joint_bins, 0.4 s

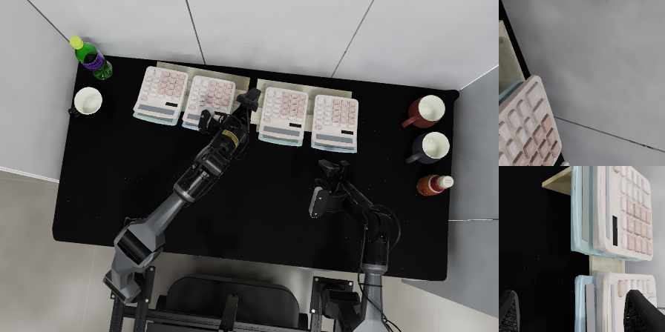R joints -3 73 -66 37 53 -112, 338 -211 244, 57 48 -66, 77 -6 63, 50. L joints -39 114 -116 19 39 -112, 493 -15 257, 77 -35 -54, 49 -21 84, 99. Camera 192 -39 1394, 13 1 -99, 7 -100 0

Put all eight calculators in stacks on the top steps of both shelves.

done
